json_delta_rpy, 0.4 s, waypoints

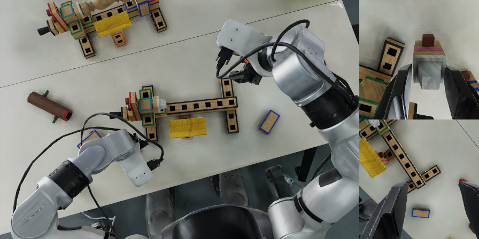R 324 -129 258, 27 27 -93, 77 -63 4, 50. L 223 136 80, 5 -1 -100, -29 96 -3, 31. Camera 146 32 834, 16 -4 -99, -22 -98 0

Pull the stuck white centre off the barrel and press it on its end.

{"right": {"position": {"x": -3.5, "y": 28.3, "z": -12.7}, "rotation": {"roll": 9.4, "pitch": -7.3, "yaw": 23.4}, "grip": 0.62}, "left": {"position": {"x": -25.5, "y": -28.9, "z": 49.3}, "rotation": {"roll": -1.9, "pitch": -13.1, "yaw": -25.1}, "grip": 0.00}}
